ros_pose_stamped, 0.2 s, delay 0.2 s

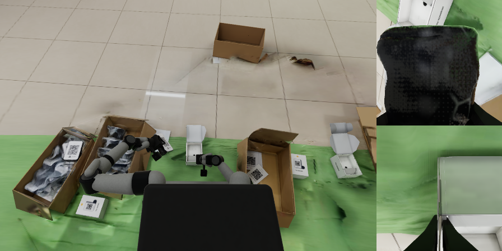R 372 -53 79, 37 6 -93, -2 100 5, 4. L 390 214 274, 27 -48 -83, -35 76 -55, 48. Camera -112 16 1408, 49 2 -87, 2 -100 -1
right_pose: {position: {x: 0.3723, y: -0.0526, z: 0.0791}, orientation: {x: -0.005, y: 0.982, z: 0.029, w: 0.187}}
right_gripper: {position: 0.0043}
left_pose: {position: {x: 0.3897, y: 0.2145, z: 0.2736}, orientation: {x: -0.210, y: 0.934, z: -0.278, w: 0.083}}
left_gripper: {position: 0.0481}

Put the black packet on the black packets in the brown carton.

right_pose: {position: {x: 0.3723, y: -0.0526, z: 0.0791}, orientation: {x: -0.004, y: 0.982, z: 0.029, w: 0.187}}
right_gripper: {position: 0.0000}
left_pose: {position: {x: 0.3752, y: 0.3012, z: 0.2930}, orientation: {x: -0.342, y: 0.885, z: -0.279, w: 0.145}}
left_gripper: {position: 0.0040}
